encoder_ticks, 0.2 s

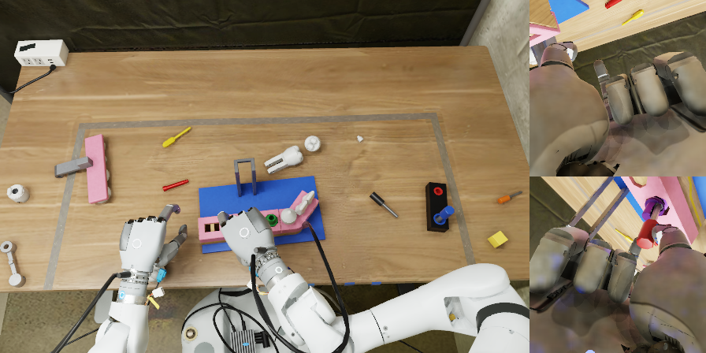R joints -7 -44 -115 -136 -87 -70 38, 403 53 125, 45 4 -89, -87 -22 -45, 16, tips -60 -152 225, -58 -178 226, -31 -146 129, -10 -149 126, 9 -156 117. L joints 77 64 36 -128 33 36 41, 438 176 109, 61 -28 -74, 79 26 55, 28, tips -51 146 218, -50 183 219, -20 149 122, 1 151 118, 20 157 110. Camera 107 0 1036, 42 -2 -91, -6 -100 0
1970,1550,740,500,1055,1250,2475,16,-60,-152,225,-58,-178,226,-31,-146,129,-10,-149,126,9,-156,117,2925,2773,2452,587,2426,2456,2516,28,-51,146,218,-50,183,219,-20,149,122,1,151,118,20,157,110

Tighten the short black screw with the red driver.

1972,1548,741,496,1057,1250,2476,0,-60,-152,225,-58,-177,226,-31,-146,129,-10,-149,126,9,-156,117,2925,2773,2452,587,2426,2456,2516,30,-51,147,218,-50,183,219,-20,149,122,1,151,118,20,157,110
